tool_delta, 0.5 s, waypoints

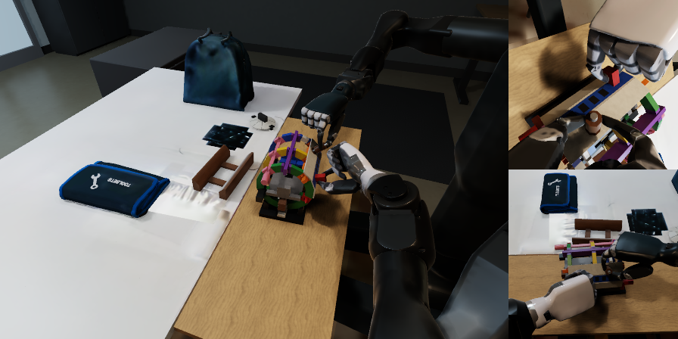R 163 415 589, -25 83 -49, -57 -54 -62, 15, tips 9 95 175, 10 131 187, -6 89 119, -24 94 123, -44 99 121. L 151 459 523, -76 55 36, 38 -8 92, 12, tips -13 106 175, -12 144 177, 3 103 116, 23 104 115, 41 111 118. Camera 570, 0 63 77, 100 0 0

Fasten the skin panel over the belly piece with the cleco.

R495499503503497503485t500500500i500500500r500500500 L504502499499501499488t500499500i500500500
